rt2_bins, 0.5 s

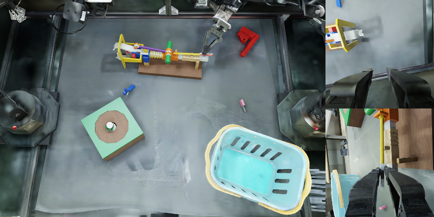R 210 -121 103, -68 54 -50, 55 -8 -83, 4. L 299 219 176, 0 -1 -100, 24 97 -1, 24. Camera -248 -5 862, 32 2 -95, 2 -100 -2

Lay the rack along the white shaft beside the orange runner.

0 127 128 129 127 98 130 255 128 128 128 128 128 128 163
